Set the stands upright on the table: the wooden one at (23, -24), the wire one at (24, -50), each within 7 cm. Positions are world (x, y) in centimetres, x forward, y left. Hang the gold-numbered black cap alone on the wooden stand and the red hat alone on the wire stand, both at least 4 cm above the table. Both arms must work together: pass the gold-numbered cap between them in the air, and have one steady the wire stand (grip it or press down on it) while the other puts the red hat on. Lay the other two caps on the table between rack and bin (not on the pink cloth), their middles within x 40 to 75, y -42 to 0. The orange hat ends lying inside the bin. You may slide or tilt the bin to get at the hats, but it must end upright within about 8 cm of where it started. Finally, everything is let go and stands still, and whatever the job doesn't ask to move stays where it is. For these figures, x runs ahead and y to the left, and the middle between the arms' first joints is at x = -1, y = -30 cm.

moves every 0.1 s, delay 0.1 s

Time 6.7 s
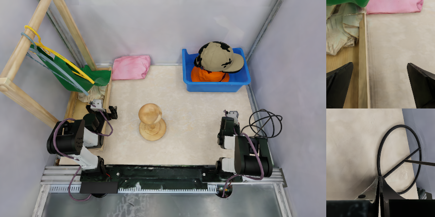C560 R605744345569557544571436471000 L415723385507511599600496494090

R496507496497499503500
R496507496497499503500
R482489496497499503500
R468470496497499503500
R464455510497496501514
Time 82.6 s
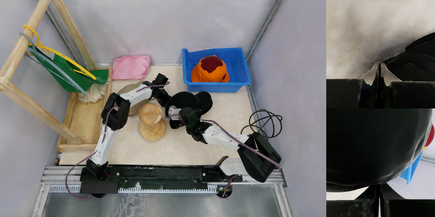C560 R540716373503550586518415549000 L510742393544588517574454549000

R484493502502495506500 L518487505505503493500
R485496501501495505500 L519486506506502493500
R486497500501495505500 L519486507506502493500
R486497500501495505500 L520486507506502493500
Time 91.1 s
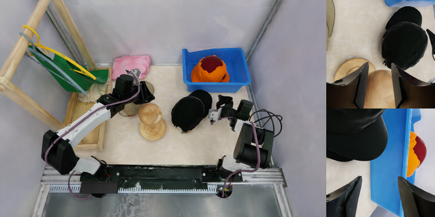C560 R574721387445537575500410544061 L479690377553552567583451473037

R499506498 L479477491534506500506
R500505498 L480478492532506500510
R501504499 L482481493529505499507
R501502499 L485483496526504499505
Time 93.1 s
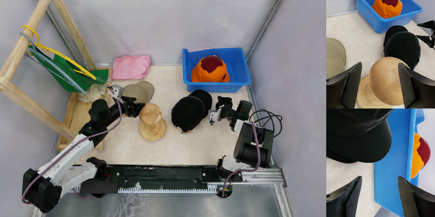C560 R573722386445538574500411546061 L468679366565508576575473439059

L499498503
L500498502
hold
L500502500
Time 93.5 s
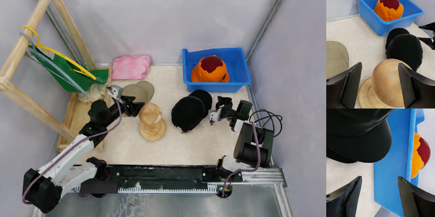C560 R573722386445538574500411546061 L467678367564505577575475439059

L500503500
L500504500
L500504499
L501503499
L500503499
L500503499
R493507505502496500500 L500503499
R487516509504491501500 L500503499
R479517513505488501500 L500503499
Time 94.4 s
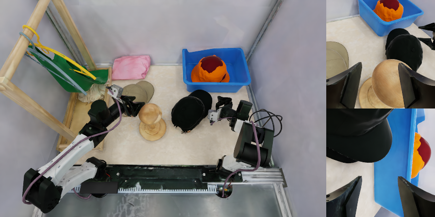C560 R573724387445539574500412547061 L467678367564505577575475439059

R472510514508485501500 L500503499
R467495515512483501500
R467487517514483500500
R472475520518485503489
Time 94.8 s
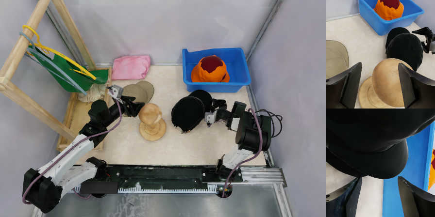C560 R567733389437538567497412547061 L467679367564506576575474439059

R476464523523488505489
R481459520523491507482
R484458517521493508490
R484460512518495509484
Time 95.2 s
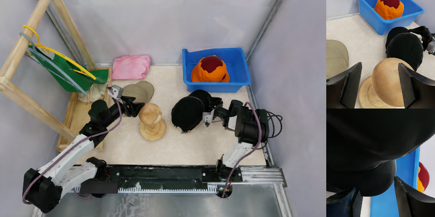C560 R561729394430527567496406534045 L467679366564506576575474439059

R484462508517495509490
R483464507516496510472
R482462508517496511479
R485465506514497509473
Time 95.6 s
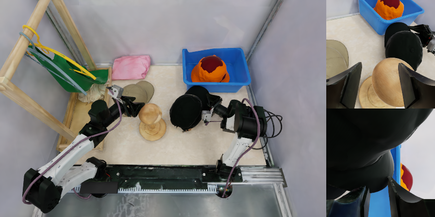C560 R558722397428513568502402521021 L467679366564506576575474439059

R489470503510497506486
R495471499507500504492
R499475496504502503500
R502474490503506502500
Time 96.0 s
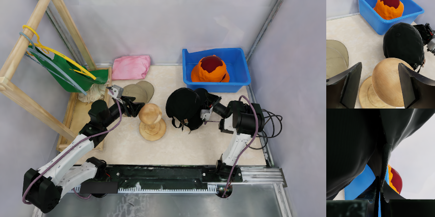C560 R556717398427504568507401513001 L467679366564506576575474439059

R505470487504509501500
R508469486504512501500
R509474486503514502500
R509467490500513503500
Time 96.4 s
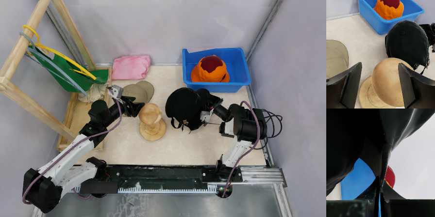C560 R557712393432502573507401510001 L467679366564506576575474439059

R508458493499512503500
R508445497499510503500
R507445496498510504500
R505470500494507505500
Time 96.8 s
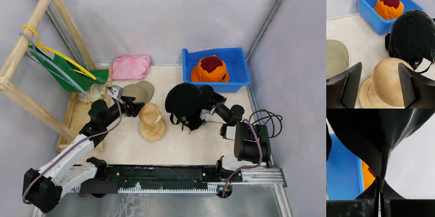C560 R559700389439500579507400505001 L467679366564506576575474439059

R504489504493505505500
R503503507493503504500
R502502506495502503500
R501495506498502503500
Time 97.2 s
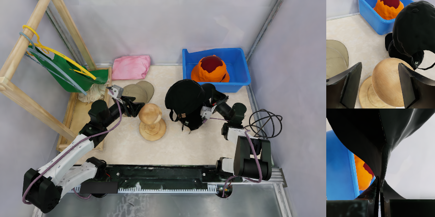C560 R560694388442502582509401508001 L467679366564506576575474439059

R501491505
R500489505
R500489503
R500492501
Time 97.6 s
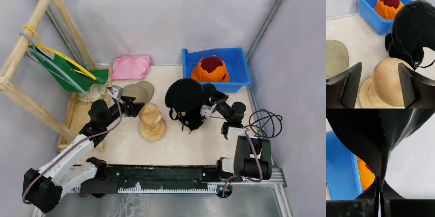C560 R560694389444503583511401511001 L467679366564506576575474439059

R500495500
R500496499
R500496499
R500496499
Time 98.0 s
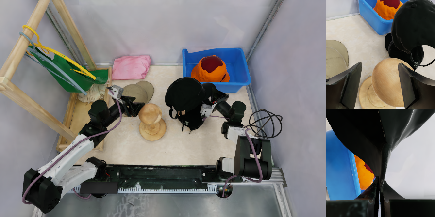C560 R560693390444502583512401511001 L467679366564506576575474439059

R500497499
hold
hold
hold
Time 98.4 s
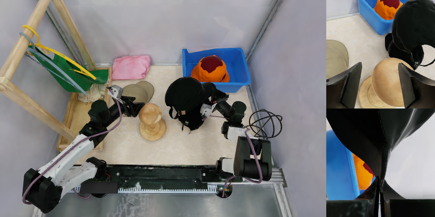C560 R560693389444501583512401510001 L467679366564506576575474439059

R493496501495497505500 L498498501508498500500
R486492502490494511500 L496497502516497499500
R478489502485492516500 L493493506523498499500
R472491501482490518500 L492483512529500498500
R468498500478490520500 L491471517533502498500
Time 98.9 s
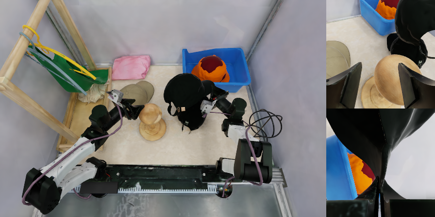C560 R557688391441500581519403515001 L466683366564500577575479438059

R467503499475489520500 L490468518535504499500
R466505499474490520500 L494471511528505500500
R465503498474490519500 L499473503521505500500
R463502497474490519500 L502477497515504500500
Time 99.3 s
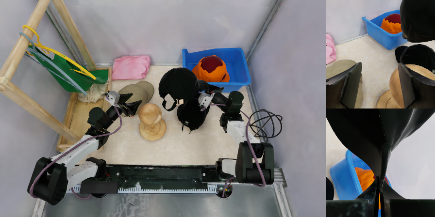C560 R547684391433503574534412534001 L463680372564482575575492434059

R463502497474490519500 L501485498510502501500
R462503497473491518500 L500493500506501502500
R462505497473491518500 L499497501504500502500
R460507498472490517500 L499499502503499502500
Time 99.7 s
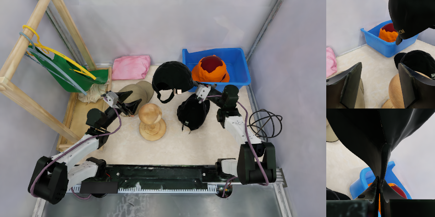C560 R536680390426504567543427553001 L464675371567475570572498431059

R461507498471491517500 L498500503
R460505498471491516500 L499502502
R459502497472491516500 L499502502
R459501497473490515500
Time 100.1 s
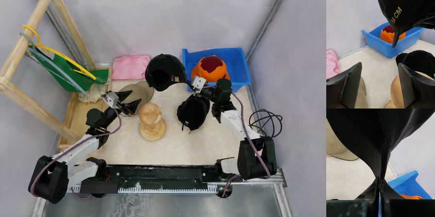C560 R523678390419506558547448571001 L464675371567474570572501431059

R459501497473490515500
R472505498479493510500
R473504497481493510500
R475503497483493509500
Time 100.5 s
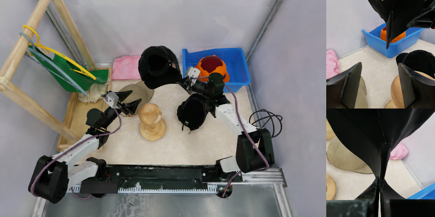C560 R513675389414506551547469583001 L464675371567474570572501431059

R473501499484492509500
R479501499488493506500
R482500499491494505500
R485500499492494505500
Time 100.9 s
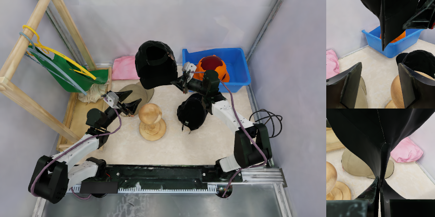C560 R506674389411506545544486589001 L464675371567474570572501431059

R484501499493494505500
R485502500493494504500
R486501500495495504500
R486497501497495504500
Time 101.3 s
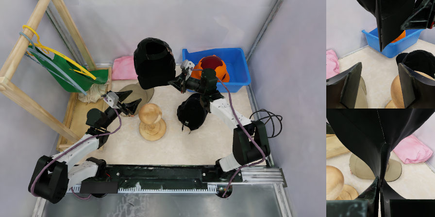C560 R503674388409505542542496591001 L464675371567474570572501431059

R486497501497495504500
R488498501498495503500
R491499501500496502500
R494500500501497502500
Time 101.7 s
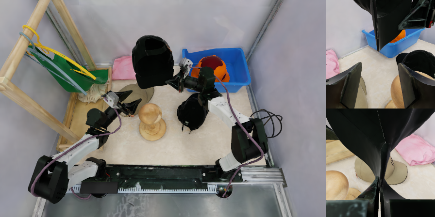C560 R500673388408505540540502592001 L464675371567474570572501431059

R495500500502497501500
R495500500503497501500
R495502501503497500500
R496502501502498500500
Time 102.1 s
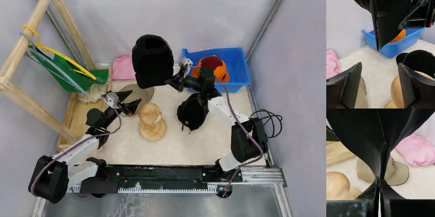C560 R500673388408504539539503592001 L464675371567474570572501431059

R498501501
hold
R500497500
R500498501
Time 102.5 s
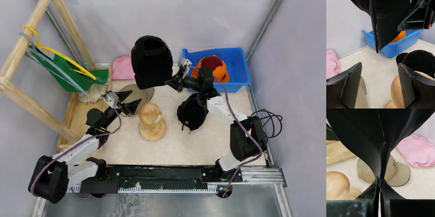C560 R499673388407503537537502593001 L464675371567474570572501431059

hold
hold
hold
hold
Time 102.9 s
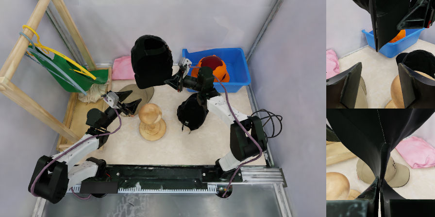C560 R499673389407503537537502593001 L464675371567475570572501431059

hold
L506497509
L511495519
L517491526
L520480527504500499500
L516473517507500498500
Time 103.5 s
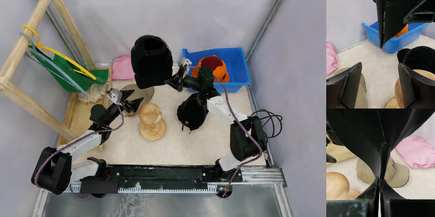C560 R499673389407503537537501593001 L466679377567481572573498432059

L515472513508500498500
L514473512508500498500
L515473513508500498500
L512476509508500498500
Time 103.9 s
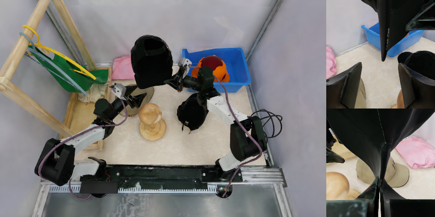C560 R499673389407503537537501593001 L470677381567481572573497432059

L511477507508500498500
L510476506508500498500
L511475507508500498500
L511475507508500499500
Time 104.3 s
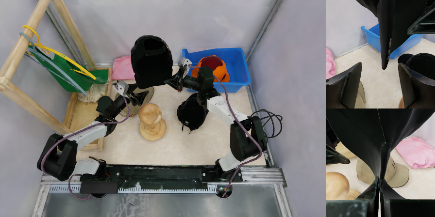C560 R499673389407503537537501593001 L472677384567481572573497432059

L511476507508500499500
L511477507507500499500
L510480505507500499500
L507482503506500499500
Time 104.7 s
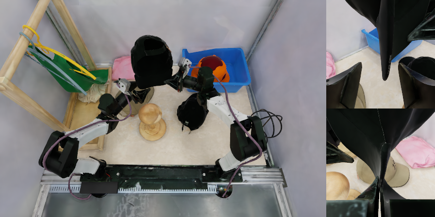C560 R499673389407503537537501593001 L474675386566479572573498432059

L506483501506500499500
L505482500506500499470
L505482500506500499470
L505482500506501499479
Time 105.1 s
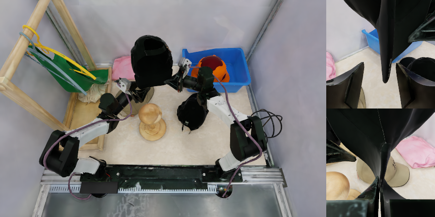C560 R499673389407503537537502593001 L474675386566479572573498432041

L505484500506501499500
L503489500504500499500
L502494499
L501498500
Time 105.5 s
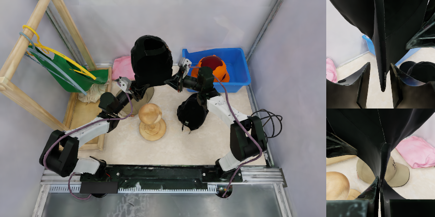C560 R499673389407503537537502593001 L476671387566476571573500432030

L499499501501500500480
L499499501500500500480
L499500501500500500485
hold
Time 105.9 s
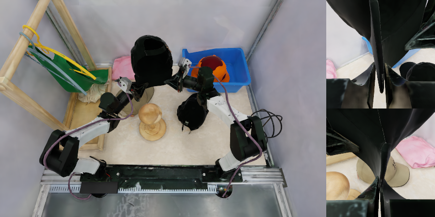C560 R499673389407503537537502593001 L476671386566475570573501432011

hold
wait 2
L500501499500501500490
L500501499500500500490
L501501499500501500495
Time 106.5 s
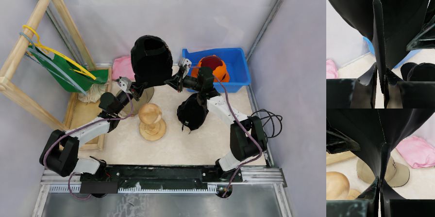C560 R499673388407503537537502593001 L476670387566475571574501433004

L502501498
L501501499
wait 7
R500500499500500500532
R500500500500500500532
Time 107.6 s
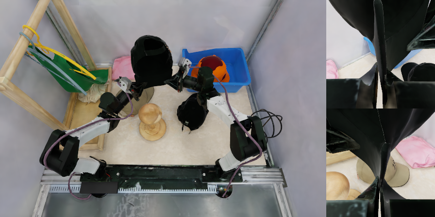C560 R499673389407503537537501593003 L476670387566475571574502432002

R500500500500500500527
L498499501
L497499501
L497498501
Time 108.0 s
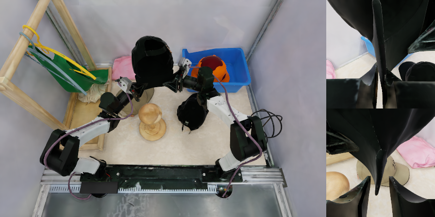C560 R499673389407503537537501593032 L476671386567475570572501431002

L497499501
L497499501
L497499501
L498499501
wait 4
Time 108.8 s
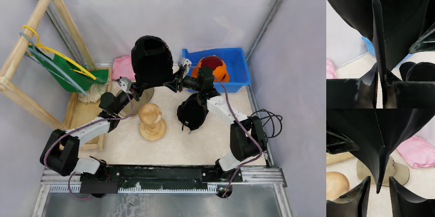C560 R499673389407503537537501593032 L476671387567475570573501431002

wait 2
R514500494
R528500488
R529500488
R538502484
R539505482500500498500
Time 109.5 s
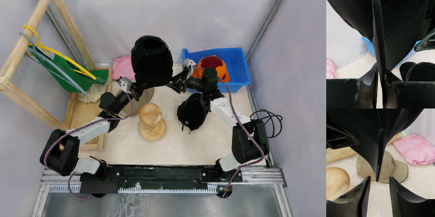C560 R504672387408503538538501592032 L476671387567475570573501431002

R534511482
R534520484499501493507
R532530485499501489507
R534542485497502486505
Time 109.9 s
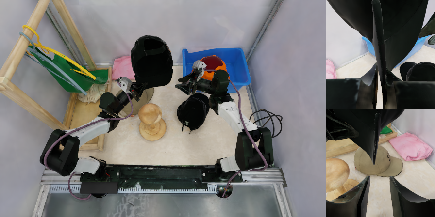C560 R514672384408503540540498592036 L476671387567475570573501431002

R538547484496503485507
R540548482495503484507
R539547479495502484505
R527536480496500489500
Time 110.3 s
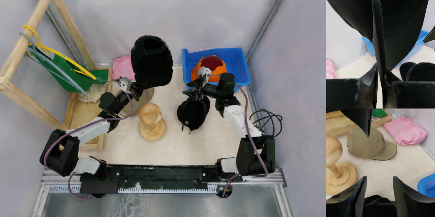C560 R525681382412515544544492590044 L476671387566475570573501431002

R527536477495500489508
R528538475494500490508
R535539472494501488506
R539540471493502488510
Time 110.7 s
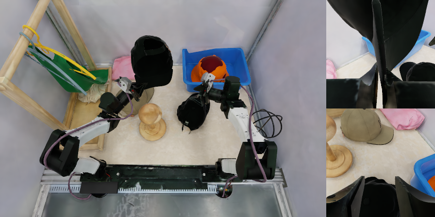C560 R534688379416525547545487588052 L476671387566475570573501431002

R537541469492501487510
R535543467491500487507
R523535472491499491500
R523536474490499490509
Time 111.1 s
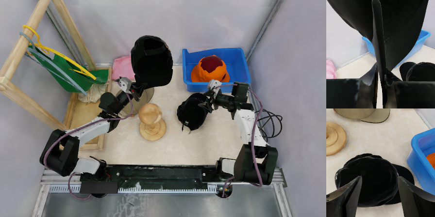C560 R546696375421537550547484587061 L476671387566475570573501431002

R524538476488499488509
R527539478487500487507
R530543481484499485506
R528545481483497484506
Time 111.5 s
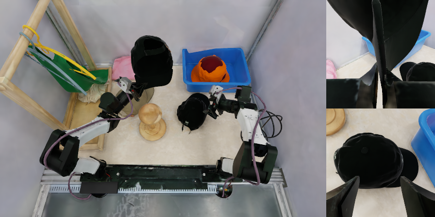C560 R553705371427548547546484587070 L476671387566475570573501432002

R521537483485496487505
R518536482484495487505
R515531482485494488505
R514529484485494489500
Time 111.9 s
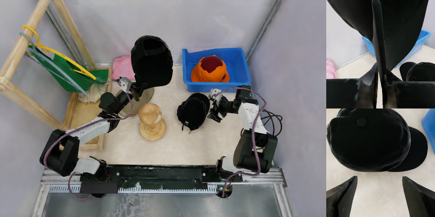C560 R560714369433563539541488590078 L476671387566475570573501432002

R510524484487495492500
R507522483488496494500
R505518484489496495500
R504517486489496496500
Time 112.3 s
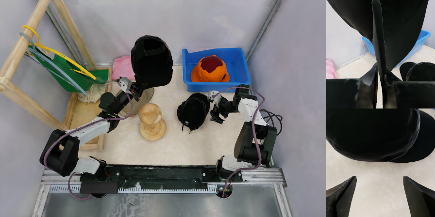C560 R564720368438572532537491592080 L476671387566475570573501432002

R503516486489496496500
R502515485490496497500
R501514484490496497500
R501513485490496497500
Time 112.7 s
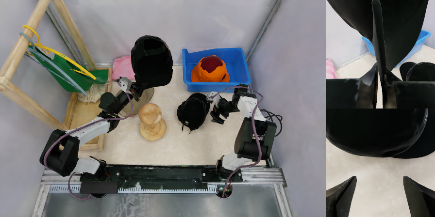C560 R565724368441576527535493594080 L476671387566475570573501432002

R500511486490496498500
R498509486491497499500
R498506485492498500500
R497505485493498501500
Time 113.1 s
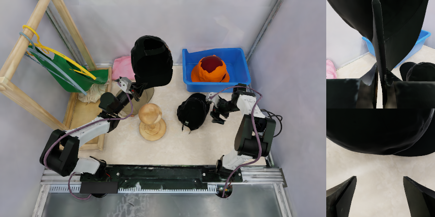C560 R567726368444579523532495595080 L476671387566475570573501432002

R497504485493498502500
R496504485493499502500
R496503487494499502500
R497502490495500502500
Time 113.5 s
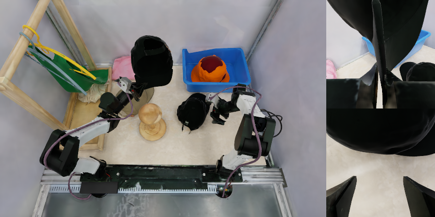C560 R567726367444580521531496595080 L476671387566475570573501432002

R498502494497500501500
R499501497
hold
hold
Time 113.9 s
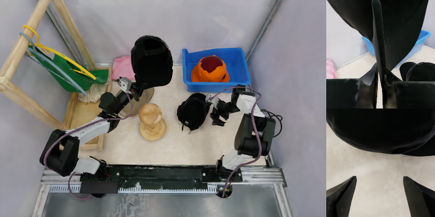C560 R566727365443580518531501595080 L476671387566475570573501432002

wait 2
R489506506501495501500 L500495501501500498499
R479511512501490502500 L501490501503500496499
R469514515501489504500 L502485502505500495499
R464513519503490505500 L503483503506500494499
R463505517506500505500 L503483505505500493499
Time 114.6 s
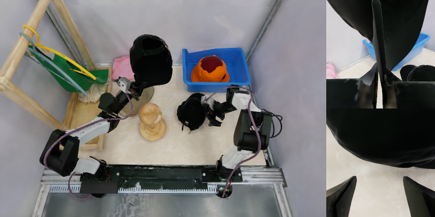C560 R560731365441580509522505597080 L476668386566471569573503432002

R462499514507510506500 L504484507505500492499
R462496507506519507500 L505483508504500492499
R461493502505524508500 L505480508505500491499
R461490503505527509500 L504481507504500493499
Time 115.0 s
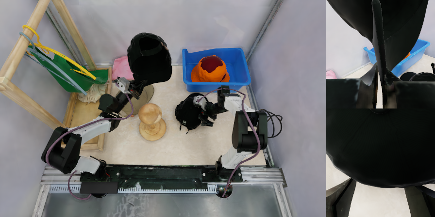C560 R550734366440578515526502597080 L476665387565464567573503432002

R464488507506529509500 L503483507503500494499
R468488513507531508500 L502486506501500495499
R471488517507531508500 L503490507500500496499
R480488519507525506500 L503492507499500497499
